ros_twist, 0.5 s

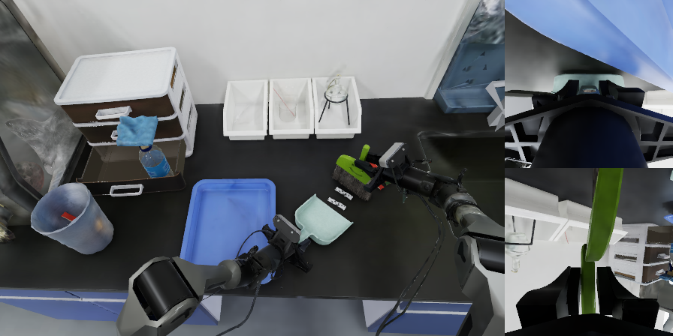R 529 -218 145, 65 70 -30, -74 66 -7, 16. L 336 -44 39, 61 -57 -55, 68 74 -1, 26. Camera -8 -4 852, 58 11 -81, 7 -99 -9

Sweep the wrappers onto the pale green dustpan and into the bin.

right_twist: {linear: {x: -0.044, y: 0.035, z: -0.002}, angular: {x: 0.00, y: -0.02, z: -0.08}}
right_gripper: {position: 0.010}
left_twist: {linear: {x: 0.004, y: -0.003, z: 0.002}, angular: {x: 0.01, y: 0.01, z: 0.00}}
left_gripper: {position: 0.000}
